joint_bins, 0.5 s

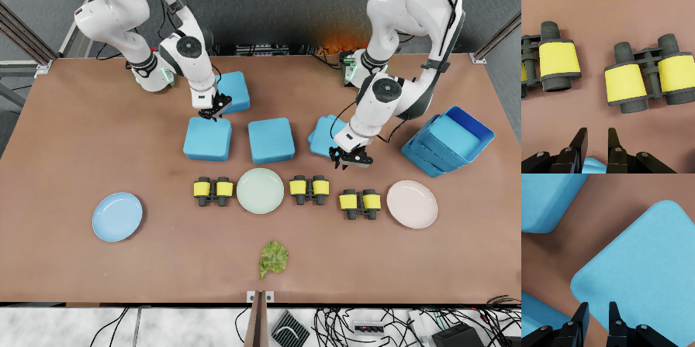R joints 32 -1 18 -147 3 147 4, 278 -177 126, 0 1 -100, 71 -71 -1, 24. L joints -32 8 8 -136 4 155 -17, 510 315 143, 19 -4 -98, -19 -98 0, 24. Camera 823 19 936, -33 -1 -94, 0 100 -1

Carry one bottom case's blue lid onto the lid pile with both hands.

126 147 127 144 127 139 70 69 128 124 106 111 109 142 198 67
